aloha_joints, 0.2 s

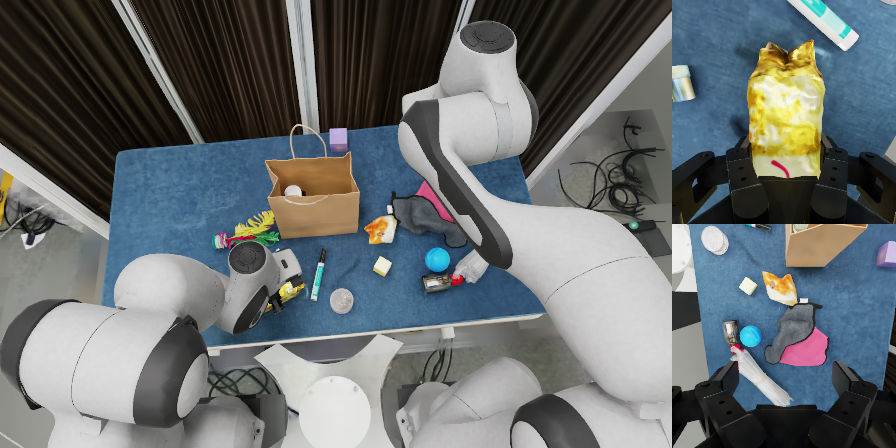R joints 36 -18 -31 -122 -10 106 -127, 474 -244 391, 0 0 -100, 100 3 0, 82. L joints -2 5 -16 -167 11 172 -8, 309 132 36, 0 0 -100, -91 -41 0, 50. Camera 54 -29 1165, 36 -1 -93, -6 -100 -1
[-0.034, 0.083, -0.283, -2.920, 0.191, 3.004, -0.134, 0.59, 0.634, -0.322, -0.549, -2.135, -0.177, 1.853, -2.223, 0.97]

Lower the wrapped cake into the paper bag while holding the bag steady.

[-0.002, -0.065, -0.390, -2.938, -0.086, 2.879, 0.061, 0.59, 0.623, -0.313, -0.542, -2.123, -0.133, 1.853, -2.086, 0.97]
